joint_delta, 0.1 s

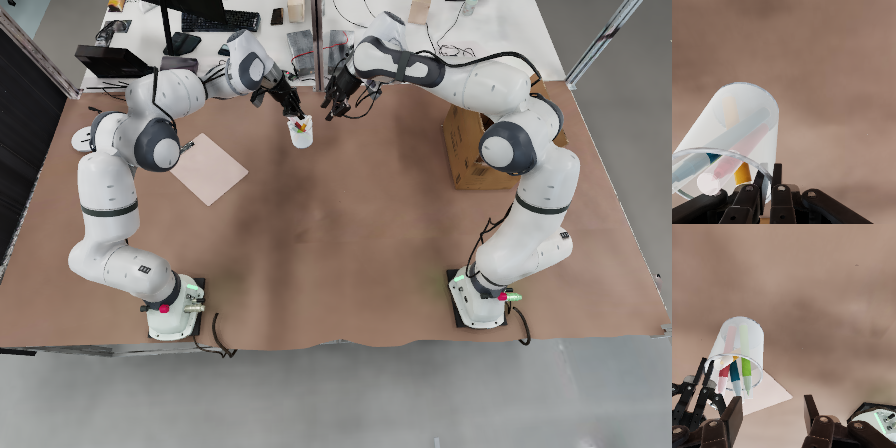R joints 15 25 25 -88 24 123 100, 531 -19 330, -14 53 -83, -97 -26 0, 54. L joints -18 38 -15 -81 -23 124 -98, 617 76 222, -10 -49 -87, 99 -16 -2, 8. Camera -285 -8 1211, 41 -3 -91, -4 -100 1

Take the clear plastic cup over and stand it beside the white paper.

R471463500491520466482534 L548470496438482507566493
